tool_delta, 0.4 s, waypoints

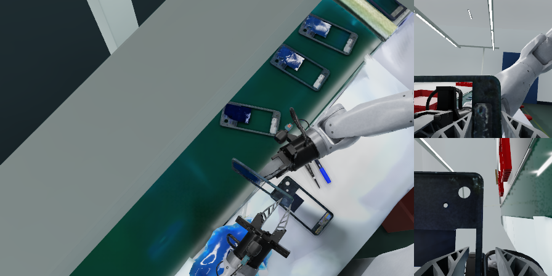R 126 1224 220, -84 -5 -55, 2 99 -12, 20. L 177 1177 151, 55 -26 80, 81 -9 -59, 22. Camera 1390, 0 97 25, 100 0 0

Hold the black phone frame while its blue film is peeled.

R497499512500499501480 L500500500500500500478
